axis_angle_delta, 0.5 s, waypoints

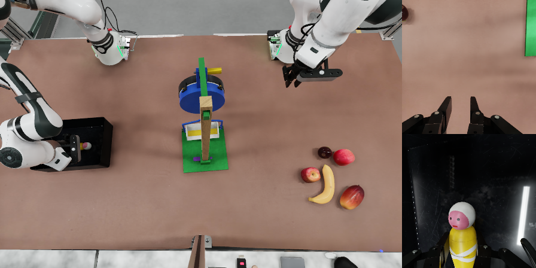R 564 -599 34, -36 -4 -93, 93 6 -36, 40. L 395 363 316, -1 0 -100, 1 -100 0, 29. Camera 819 26 939, -33 -2 -94, 0 100 -2

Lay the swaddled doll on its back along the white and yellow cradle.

right position: -0.1 0.0 0.1; rotation: 0.81 0.57 -0.12 0.5; gripper: 0.0
left position: 0.0 0.0 0.0; rotation: -0.87 -0.22 -0.44 0.3; gripper: 2.9
